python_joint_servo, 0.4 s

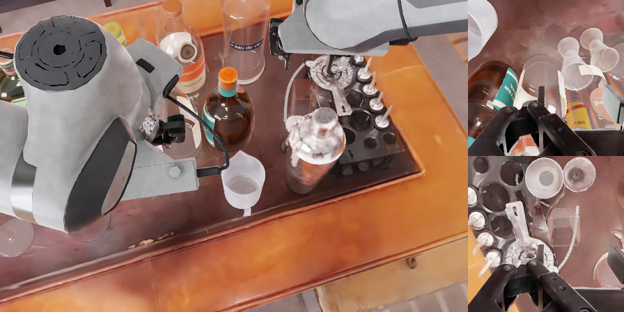R joints 3 16 20 -116 -9 129 48, 547 -256 166, -1 -3 -100, 35 94 -3, 67. L joints 90 -23 -132 -118 -17 146 -26, 474 44 171, 24 -6 -97, 16 99 -2, 62. Camera 153 -3 761, 40 -12 -91, -29 -96 0
right.servo_j([0.059, 0.272, 0.344, -2.019, -0.165, 2.244, 0.836])
right.gripper.move(0.067)
left.servo_j([1.565, -0.403, -2.303, -2.056, -0.298, 2.541, -0.448])
left.gripper.move(0.062)

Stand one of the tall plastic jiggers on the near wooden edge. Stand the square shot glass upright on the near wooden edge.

right.servo_j([0.048, 0.294, 0.338, -2.074, -0.151, 2.340, 0.849])
right.gripper.move(0.068)
left.servo_j([1.609, -0.457, -2.329, -2.028, -0.333, 2.531, -0.420])
